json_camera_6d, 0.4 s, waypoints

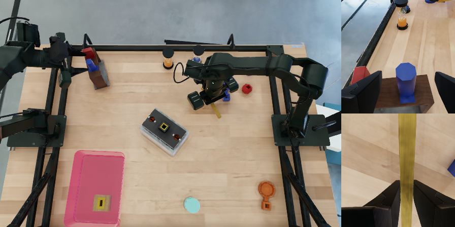R 160 -47 944, 6 41 91, 89 -43 14, 12. L -312 -185 868, 80 -5 60, 22 95 -21, 55. Camera 932, -1 -31 -95
{"right": {"position": [0.160, -0.047, 0.944], "rotation": [-0.444, -0.805, 0.392, 0.894, -0.426, 0.138], "gripper": 0.012}, "left": {"position": [-0.312, -0.185, 0.868], "rotation": [0.562, -0.305, -0.769, 0.222, 0.951, -0.215], "gripper": 0.055}}

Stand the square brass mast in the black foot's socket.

{"right": {"position": [0.160, -0.047, 0.944], "rotation": [-0.444, -0.806, 0.391, 0.894, -0.425, 0.139], "gripper": 0.000}, "left": {"position": [-0.201, -0.157, 0.789], "rotation": [0.633, -0.142, -0.761, -0.058, 0.972, -0.230], "gripper": 0.055}}
